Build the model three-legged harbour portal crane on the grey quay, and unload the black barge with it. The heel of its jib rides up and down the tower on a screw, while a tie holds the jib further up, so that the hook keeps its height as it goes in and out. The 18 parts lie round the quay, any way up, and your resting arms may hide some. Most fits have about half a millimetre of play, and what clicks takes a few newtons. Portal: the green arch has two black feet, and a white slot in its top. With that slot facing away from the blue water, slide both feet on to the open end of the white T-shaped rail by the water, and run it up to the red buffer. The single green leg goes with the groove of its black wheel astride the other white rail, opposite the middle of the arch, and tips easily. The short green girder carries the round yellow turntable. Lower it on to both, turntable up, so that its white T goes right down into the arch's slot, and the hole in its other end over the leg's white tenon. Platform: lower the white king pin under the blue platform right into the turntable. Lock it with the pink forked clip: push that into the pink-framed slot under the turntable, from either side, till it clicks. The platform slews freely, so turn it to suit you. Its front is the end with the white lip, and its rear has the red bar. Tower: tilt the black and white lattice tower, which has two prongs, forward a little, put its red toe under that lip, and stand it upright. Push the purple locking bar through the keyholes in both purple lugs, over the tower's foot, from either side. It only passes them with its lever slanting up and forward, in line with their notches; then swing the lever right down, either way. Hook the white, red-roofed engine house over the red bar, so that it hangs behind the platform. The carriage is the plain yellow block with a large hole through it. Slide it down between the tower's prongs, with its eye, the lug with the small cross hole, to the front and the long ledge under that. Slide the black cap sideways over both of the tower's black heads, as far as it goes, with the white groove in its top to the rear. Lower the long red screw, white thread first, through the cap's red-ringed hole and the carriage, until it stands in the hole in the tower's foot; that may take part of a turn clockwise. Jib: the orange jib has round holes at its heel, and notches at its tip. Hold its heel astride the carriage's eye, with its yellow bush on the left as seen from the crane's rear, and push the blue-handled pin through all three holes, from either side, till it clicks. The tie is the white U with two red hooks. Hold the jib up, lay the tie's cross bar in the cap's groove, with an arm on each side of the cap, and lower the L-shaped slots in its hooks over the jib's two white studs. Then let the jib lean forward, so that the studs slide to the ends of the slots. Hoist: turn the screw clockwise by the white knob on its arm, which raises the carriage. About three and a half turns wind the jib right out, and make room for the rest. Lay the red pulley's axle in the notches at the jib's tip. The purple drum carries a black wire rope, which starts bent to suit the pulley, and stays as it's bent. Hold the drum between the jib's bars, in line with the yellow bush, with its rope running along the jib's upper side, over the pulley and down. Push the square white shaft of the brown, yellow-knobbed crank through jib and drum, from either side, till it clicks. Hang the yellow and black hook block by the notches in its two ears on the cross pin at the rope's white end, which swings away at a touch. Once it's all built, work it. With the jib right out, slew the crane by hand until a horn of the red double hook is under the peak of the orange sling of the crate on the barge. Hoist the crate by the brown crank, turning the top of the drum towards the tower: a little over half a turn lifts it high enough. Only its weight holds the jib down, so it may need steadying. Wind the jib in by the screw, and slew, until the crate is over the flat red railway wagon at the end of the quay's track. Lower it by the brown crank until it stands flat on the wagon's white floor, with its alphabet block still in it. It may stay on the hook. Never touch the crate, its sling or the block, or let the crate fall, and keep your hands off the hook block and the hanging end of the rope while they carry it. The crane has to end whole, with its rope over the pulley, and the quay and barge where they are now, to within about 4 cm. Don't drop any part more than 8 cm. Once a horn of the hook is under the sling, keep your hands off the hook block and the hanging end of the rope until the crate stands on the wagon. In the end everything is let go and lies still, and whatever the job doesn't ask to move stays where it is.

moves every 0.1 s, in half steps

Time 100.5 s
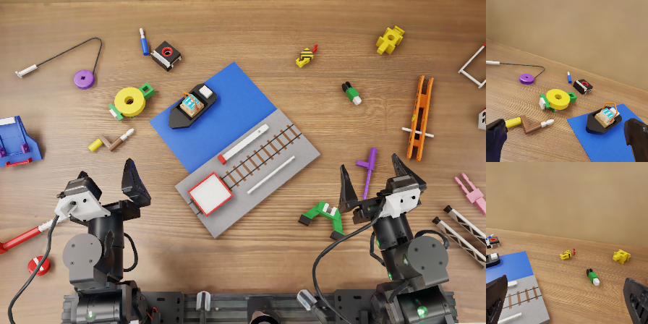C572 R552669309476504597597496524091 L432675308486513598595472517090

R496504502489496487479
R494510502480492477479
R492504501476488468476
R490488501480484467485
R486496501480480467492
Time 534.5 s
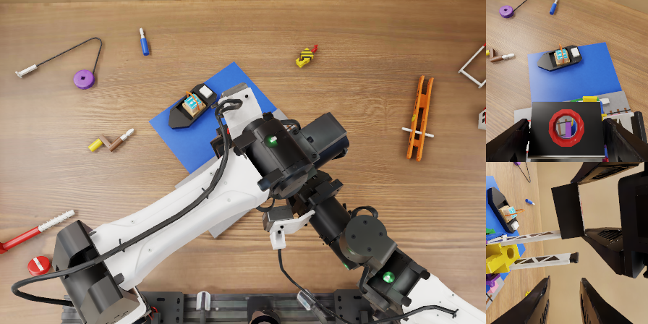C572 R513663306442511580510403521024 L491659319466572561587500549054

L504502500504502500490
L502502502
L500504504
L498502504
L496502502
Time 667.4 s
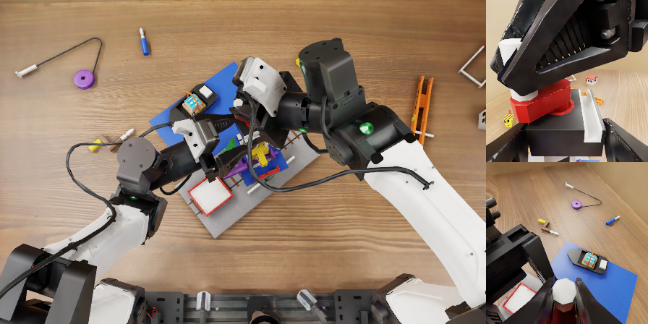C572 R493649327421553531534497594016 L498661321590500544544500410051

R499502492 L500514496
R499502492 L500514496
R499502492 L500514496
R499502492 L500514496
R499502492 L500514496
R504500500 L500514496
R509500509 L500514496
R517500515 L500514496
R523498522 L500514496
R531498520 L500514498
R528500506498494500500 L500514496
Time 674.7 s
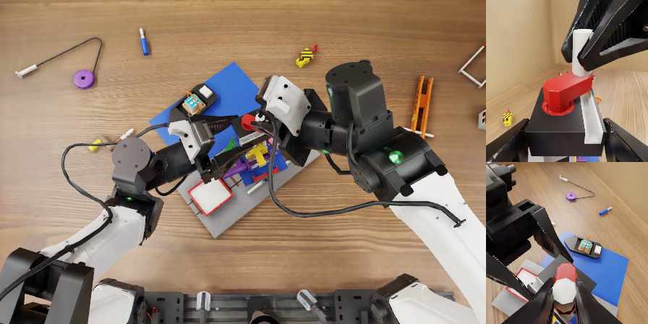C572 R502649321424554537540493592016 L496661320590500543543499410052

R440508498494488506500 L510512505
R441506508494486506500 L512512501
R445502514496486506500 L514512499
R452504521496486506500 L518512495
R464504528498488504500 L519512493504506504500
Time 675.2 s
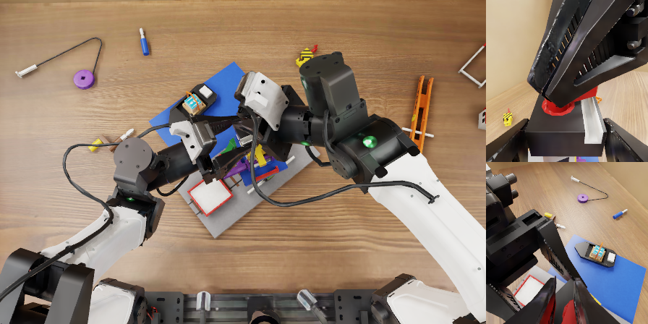C572 R493652322420554527532500595015 L497661320590500543543500410052

R501482546506502502500 L506510502
R524478562510510499508 L504508504
R539478567514516497500 L504506502
R547478569516518497500 L504506502
R551478572516522495500 L504508502
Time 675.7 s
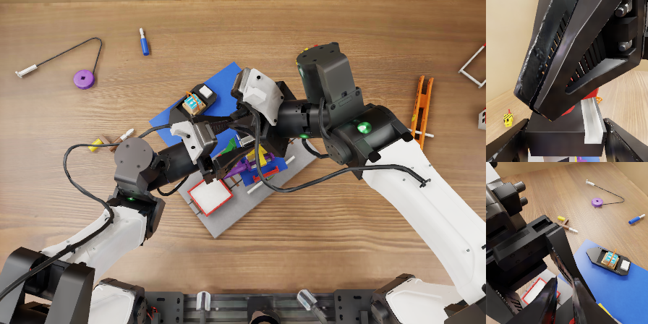C572 R492652322417552518524505597013 L497661320590500543543501410051

R551478570516522495508 L504508502
R551480570519524493500 L504508502
R555480568519524491500 L504508502
R555480568519526491500 L504508502
R555480566519528491500 L502508504
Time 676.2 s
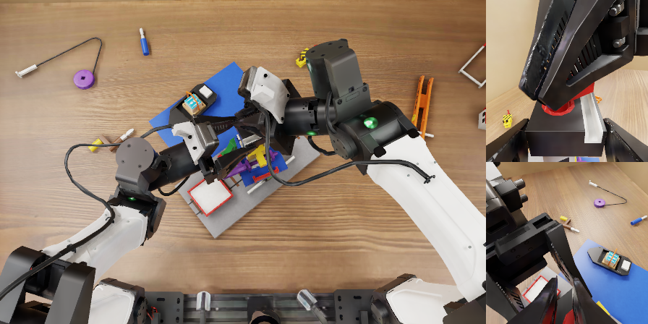C572 R494652322416551516521506598013 L498661320591500542542501409051

R555480566519528491500 L502510504494498500500
R554480564517528491500 L500512504494498500500
R552480562517528491500 L500512504494498500500
R552480564517530491500 L500512504492498499500
R550480564519530491500 L502512502492498499500
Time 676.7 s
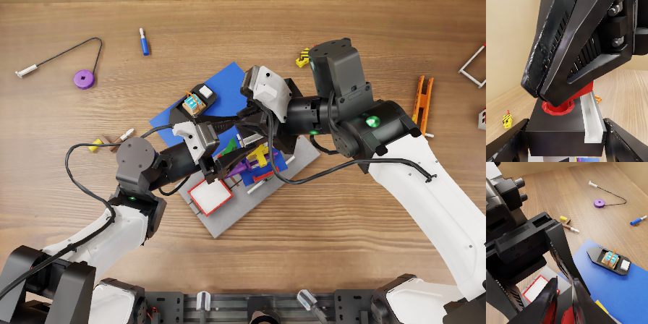C572 R494652322415551515521506598013 L498661320591500542542501409051

R550480564517530491500 L500512502492498499500
R550480564517530491500 L500512504494498500500
R546482559517528491500 L500512502494500500500
R539482551517524491500 L498514502492498499500
R535482547517524491500 L498514502492498499500
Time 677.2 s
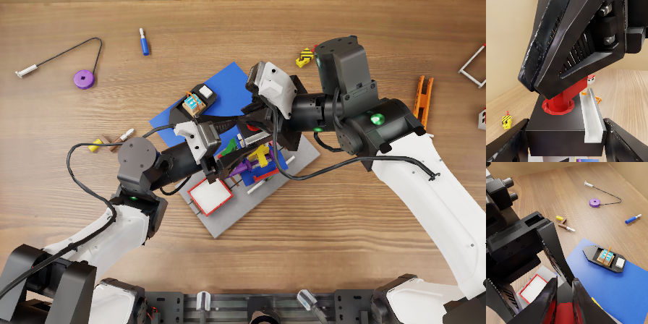C572 R496652324416551517523505597013 L498661320591500542542502409051

R533482546517524491500 L496514502492498499500
R533482546517524491500 L496514502492500499500
R531484544515522491500 L496514502492500499500
R531484542515522491500 L496514500492500499500
R531482542515522491500 L496514500492500499500
R529484540515520491500 L496514500492500499500
R529484540515520491500 L496514500492500499500
R529484540515520491500 L496514500492500499500
R527484540515520491500 L496514500492500499500
R527484540515520491500 L496514500492500499500
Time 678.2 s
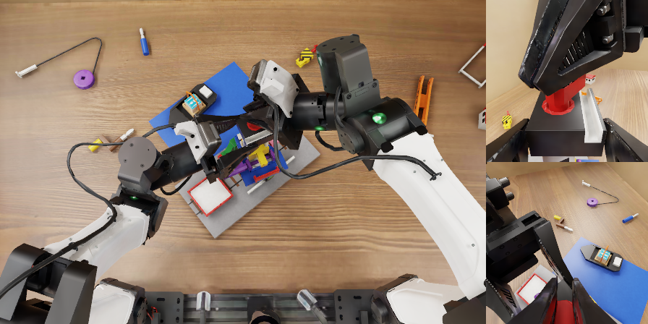C572 R497651325416551519524505597013 L498661320591500542542501409051

R527484540515520491500 L496514500492500499500
R527484540515520493500 L496514500494500500500
R526484536515518493500 L496514500492500499500
R526486534513518493500 L496514500492500499500
R526486534513518493500 L496514500492500499500
R524486534513518493500 L496514500492500499500
R524486534513518493500 L496514500492500499500
R524486534513518493500 L496514500492500499500
R524486534513518493500 L496514500494500500500
R524486534513518493500 L496514500494500500500
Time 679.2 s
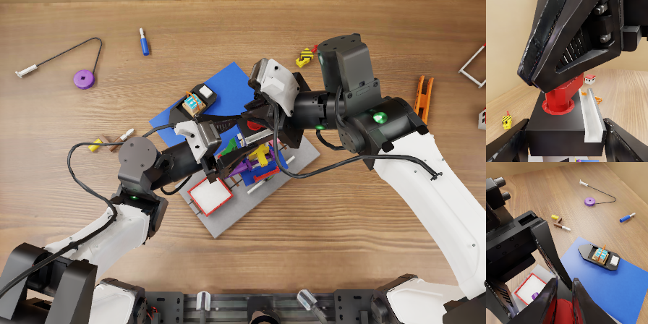C572 R497651325417552520526504597013 L498661320591500542542501409051

R524486534513518493500 L496514500492500499500
R524486532513518493500 L496514500492500499500
R524486532513518493500 L496514500494500500500
R524486532513518493500 L496514500494500500500
R524486532513516493500 L496514498492500501500
R524486532513516493500 L496514498492500501500
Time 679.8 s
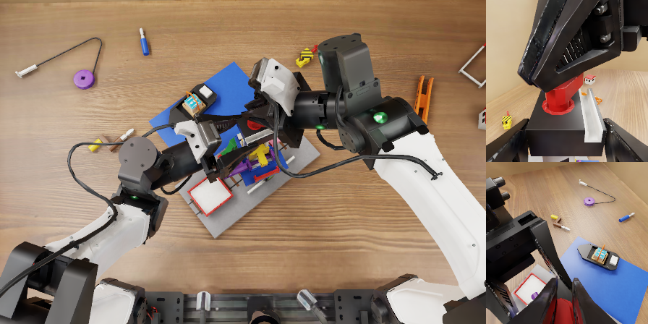C572 R498651326417552520526504597013 L499661320591500542542501409051

R524486532513516493500 L496512498494500502500
R522486532513516493500 L496512498
R522486532513516493500 L496512498
R522486532513516493500 L494514498
R522486530513516493500 L496514498
R515492517513516493500 L496514498
R508500505513516493500 L496514498
R520500505510516495500 L494514498
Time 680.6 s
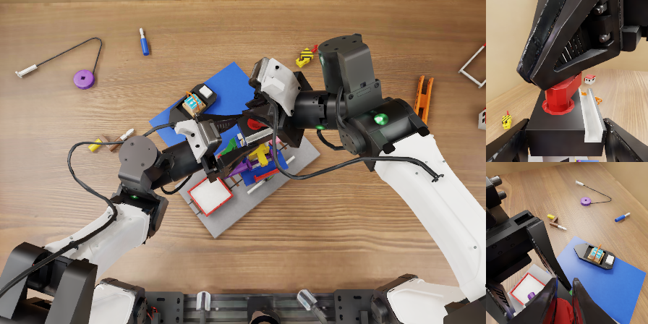C572 R498651326418552523528501596013 L499661320591500542542501409051

R532500504508514495500 L494514498
R538502499504510496500 L494514498494498500500
R546502495504510496500 L494514500494498500500
R549502487504510496500 L492514501492498499500
R549504483504512494500 L488516503490496499500
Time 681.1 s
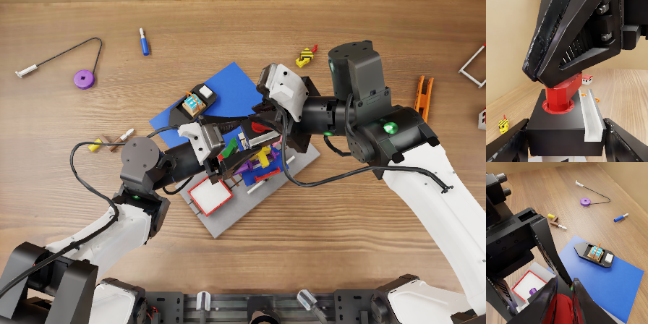C572 R501650324417551524527500596013 L500661319592499539539504408052

R542504477504512494500 L483516507488494499500
R536504468502512494500 L481518511486492499500
R528506466502512494500 L479518513484490497500
R519508463500512496500 L477520518482488497500
R505508462498510496500 L474520522478484496500
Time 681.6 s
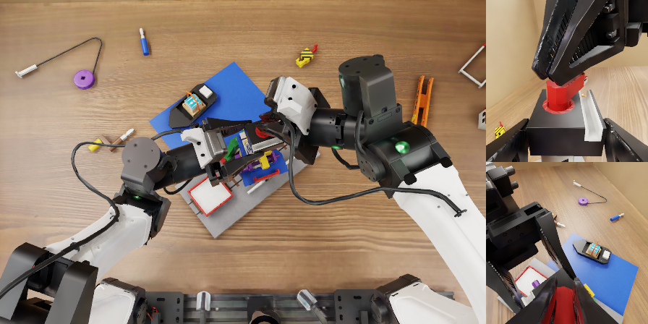C572 R504650320419551528530495595014 L501660317594499535535509407052

R495512460496510496500 L474522524476482494500
R485512461494508498500 L474520526476482494500
R473514462492504497500 L474522526476482494500
R464514467492500499500 L474522526476482494500
R460514469492496501500 L474522526476482496500
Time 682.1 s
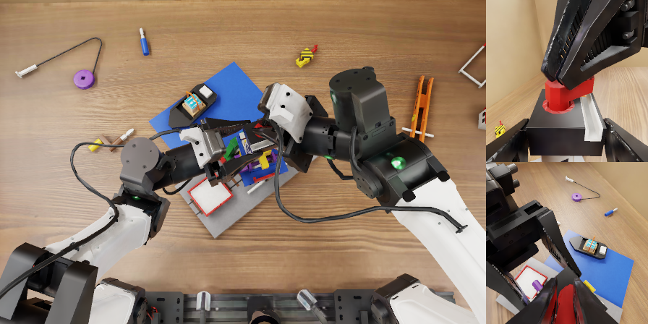C572 R502650318423553534536493593013 L501660317593499535535508407052

R462512471492494501500 L478520525478484496500
R460512473492492503500 L480520523480484497500
R460512477494490504500 L480518523482484497500
R457512481494490504500 L482518521482486497500
R459512479492488503500 L485518517486488499500
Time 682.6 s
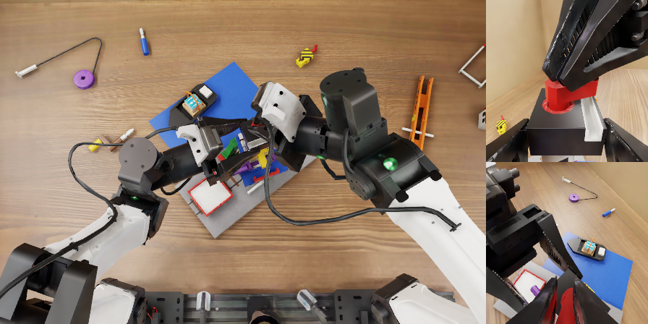C572 R500650319423553536538493592013 L499661318592499538538504408052

R463510481492488503500 L487516515488490499500
R465510484492488501500 L491514513490490499500
R467510480492488501500 L491514509490492499500
R467508478494488502500 L493514508492494499500
R470508474494488504500 L496514506494496502500
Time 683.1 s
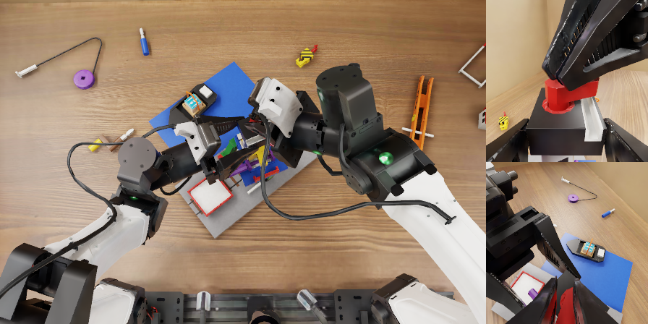C572 R499650321423553536539493592013 L499661319591500540540501409052

R470508474494488504500 L496514506494496502500
R470510474494488502500 L496512506494496502500
R470510474494488502500 L496512506494496502500
R474508476494490502500 L496512506494496502500
R479508480494492502500 L496512506496496502500
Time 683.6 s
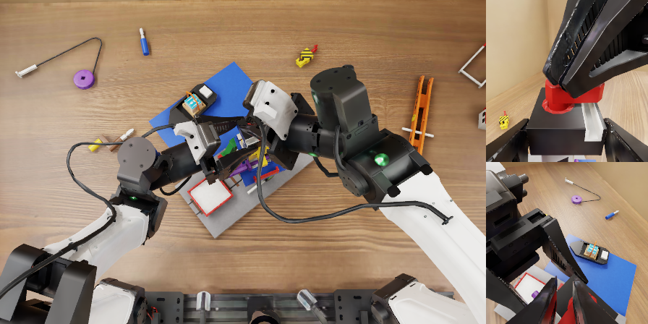C572 R497651319422553534536494593013 L498661319591500541541501409052

R487508485494494502500 L498512504
R493508487494494502500 L498512504
R493508489494496502500 L496512506
R493508489494496502500 L496512506
R495508490494496502500 L498512504
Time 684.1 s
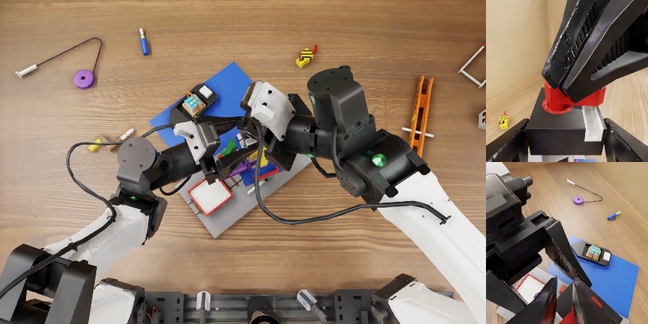C572 R496651319422553533536494593013 L498661319591500541541500409052

R495506490496496502500 L498512504
R497506492 L498512506
R497508492 L498512506496496502500
R497508492 L498512506496496502500
R497508492 L498512506
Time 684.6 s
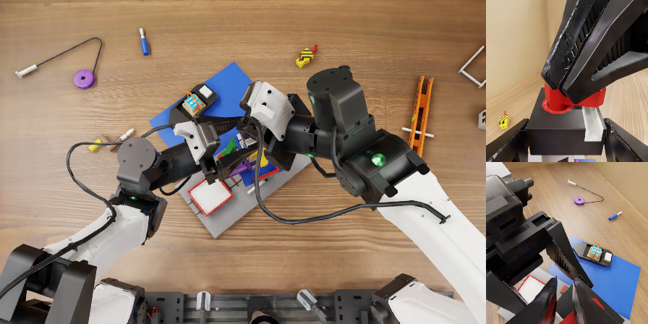C572 R496651319422553533536495593013 L498661319591500541541500409052

R499508492 L498512506
R499508492 L498512506
R499508492 L498512506
R499508492 L498512506
R499508492 L498512506
R498504500 L498512506
R499502508 L498512506
R497500518 L498512506496496502500
R498500526 L500512504
R506500534 L502510502
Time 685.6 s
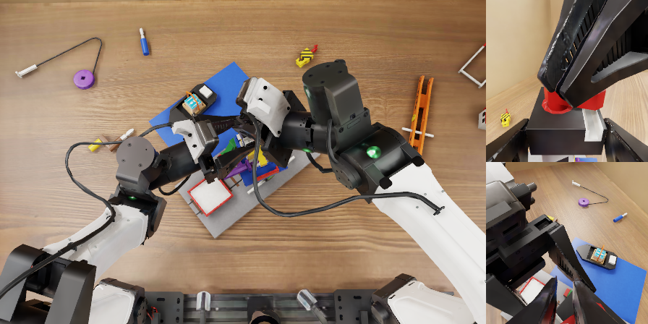C572 R494651320420552529533498594013 L498662320591500542542499409052

R513500543 L502510500
R523500550504504496500 L504510498
R534500557506506494500 L504510494
R544500555508510495500 L507512492
R556500560511514493500 L507512492504504504500
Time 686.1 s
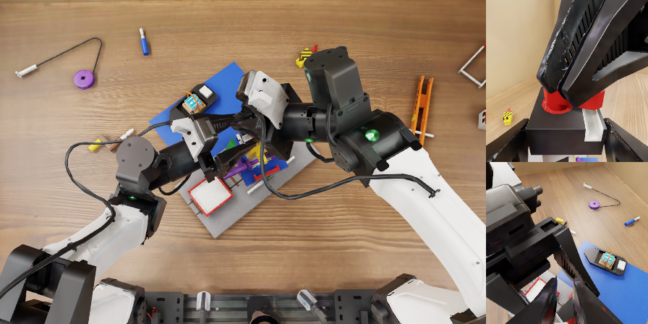C572 R494650320417551520525503597013 L497661321590500544544497410052

R568500559511518493500 L507512492504504504500
R572500555513520491500 L507512492504504504500
R569502543513520491500 L507510490504504504500
R568502529513518491500 L505510492504504504500
R569502519513520489500 L502512494
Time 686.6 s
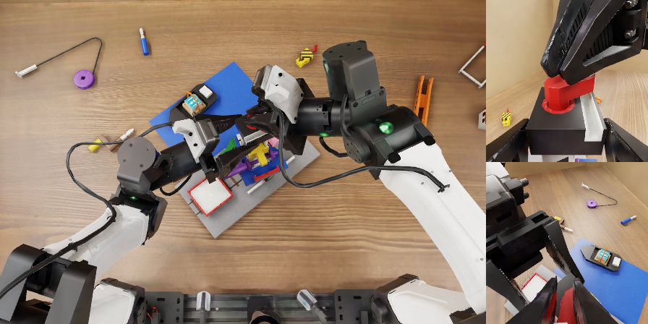C572 R498650322416550520524503597013 L498662320590500543543498410052

R572502509511520489500 L502512496
R566500505513522489500 L500512498
R562500500511522489500 L496512502
R558500500509522491500 L494512506494496500500
R552500502509522491500 L491512509490494499500
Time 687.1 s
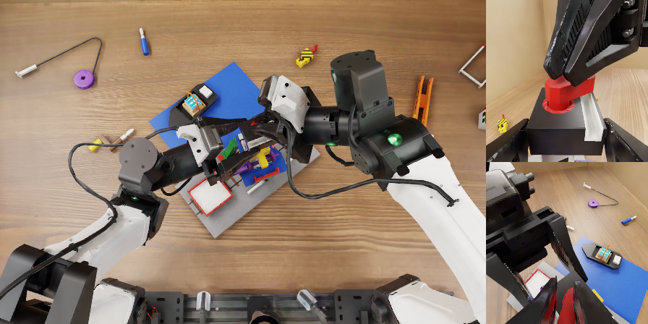C572 R501650319416550521524500597014 L500661318592500539539504408052

R546500501507522490500 L489512513488492497500
R544502497507522490500 L487512515488490497500
R542502497505522490500 L487514515486490497500
R538502497505520492500 L487512515486490497500
R534502494503518492500 L487512517486488497500
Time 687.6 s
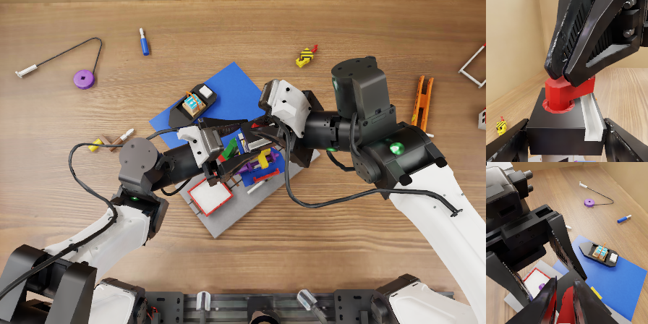C572 R501650318417550524527497596014 L500661317593500537537506407052

R534502496502516494500 L487512517486488497500
R536502499502516494500 L487514519486488497500
R536502499502514494500 L487514519484488497500
R536502499502514494500 L487514519486488497500
R536502499502514494500 L487512519486488497500
R536502497502514494500 L487512517486488497500
R536502499502514494500 L485512517486488497500
R536502499502514494500 L487514519486488497500
R536502499502514494500 L487514519484488497500
R536502499502514494500 L487512519486488497500
R536502499502514494500 L485512519486488497500
R536502499502514494500 L487512519486488497500
R536502499502514494500 L487512519486488497500
R528502498500512496500 L487512519486488497500
R522500500500508496500 L487512519486488497500
R518500499500506498500 L485512519486488497500
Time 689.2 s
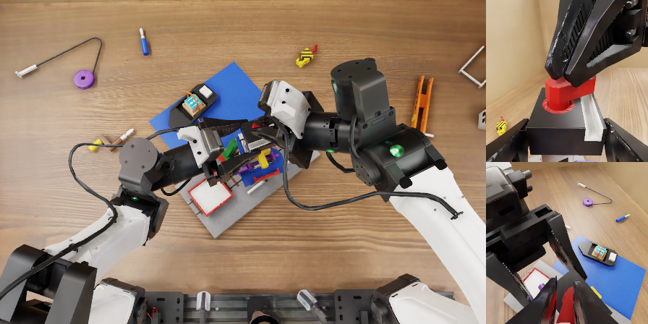C572 R501650318418551525528497596014 L500661317593500537537506407052

R512500501 L485512519486488497500
R506500500500502500500 L487512517486488497500
R504500502 L487512517486488497500
R508502505 L487514517486488497500
R510502503 L487514517486488497500
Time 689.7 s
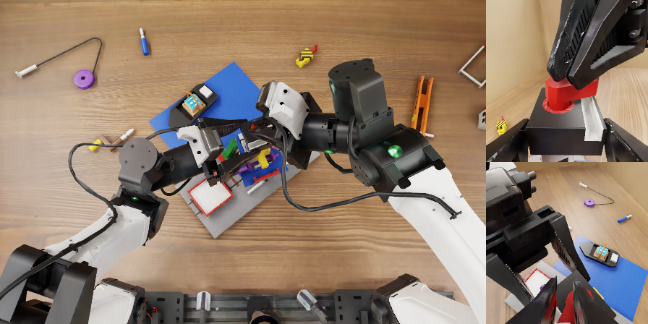C572 R500650318417550524527498596014 L500661318593500538538505407052

R510502503 L487514517486490497500
R510502503 L487514517486490497500
R510502503 L487512517486490497500
R510502503 L487510515488490497500
R510502503 L487510515488490497500
R510502503 L487512517488490497500
R510502503 L487512517488490497500
R510502503 L487510515488490497500
R510502503 L487508515488490497500
R512502503 L487510515488490497500
R512502503 L487512517488490497500
R506502502500502500521 L487512517488490497500
R500500500500500500521 L487510515488490497500
R504502504500502498510 L493508510492494499500
R509504511502504496500 L502508502
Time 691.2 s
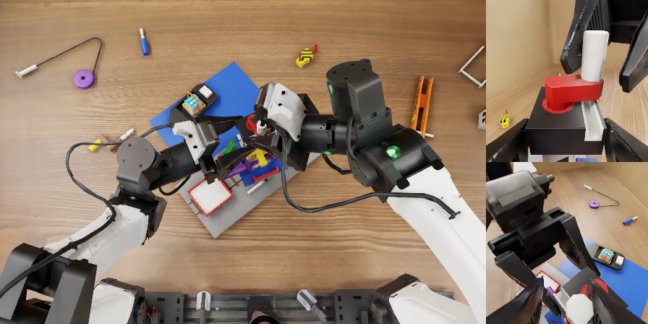C572 R499650316416550522525500597034 L498662320591500541541500409052

R509504511502504496500 L502510502
R509504513504506496500 L502508502
R509504513504506496500 L502508502
R509504513504506496500 L502510502
R509504513504506496500 L502508502
R509504511504506496500 L502510502
R509504511502506496500 L502508502
R509504511502506496500 L502510502
R507504511502504496500 L502508500
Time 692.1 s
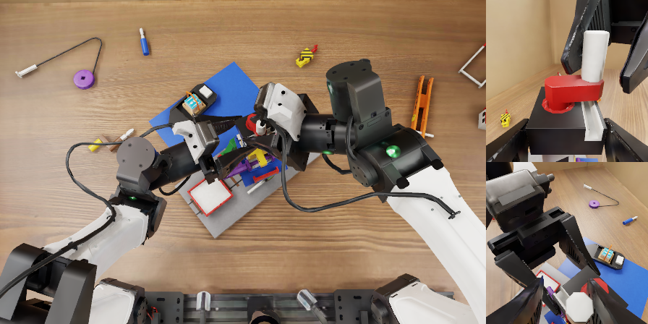C572 R499650316416550522525500597034 L498662320591500542542499409052

R507504509 L502510500
R507502509 L502508500
R506502506 L502510500
R504500506 L502508500
R502498506 L502508500
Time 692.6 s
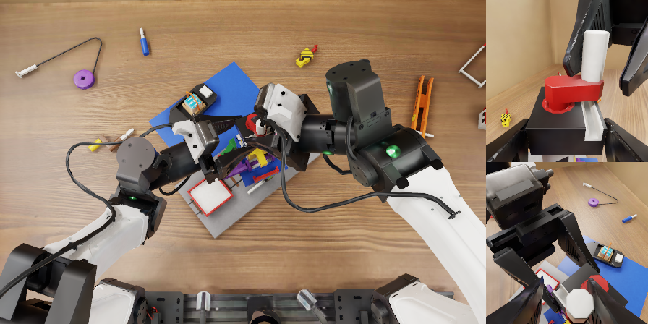C572 R500650316417551522526499597034 L498662320591500542542499409052

R502498504 L502510500
R502498504 L502510500
R502498504 L502510500
R502498504 L502510498
R502496504 L502510498
R502498504 L502510498
R500498504 L502510498
R500496504 L502510498
R512488499 L502510498
R524482496 L502508498
R531474490 L502510498
R529462484506496504500 L502510498
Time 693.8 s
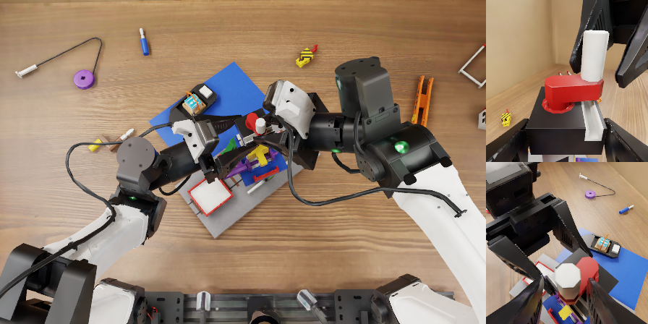C572 R504651317419554523528501596034 L498662320590500543543499410052

R529454480508494507500 L502510498
R530452478510494507500 L502510498
R517462481508494507500 L504510498
R503470484508494507500 L502510498
R497480486506494506500 L502510498
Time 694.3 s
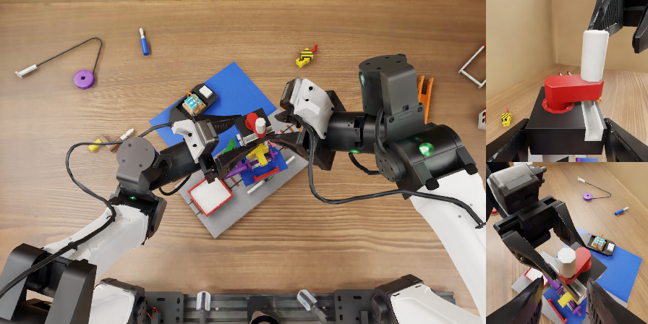C572 R509646316419553524528500596034 L498662320590500543543499410052

R497484488504494506500 L504510496
R497484488504494504500 L504510496
R497484488504496504500 L502510498
R499486490504496504500 L504510496
R499490492 L504510496
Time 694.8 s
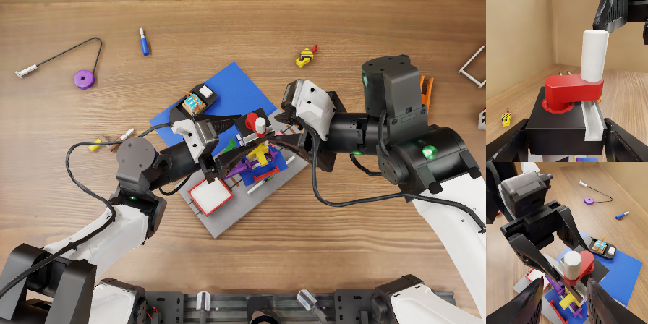C572 R509645315417551523527499596034 L498662320590500543543498410052

R498496496 L504510496
L504510496
L504510496
L504510496
L504510496
R504500506498506496500 L504510496
R505498510498512494500 L504510496
R509496517499516490500 L504510496
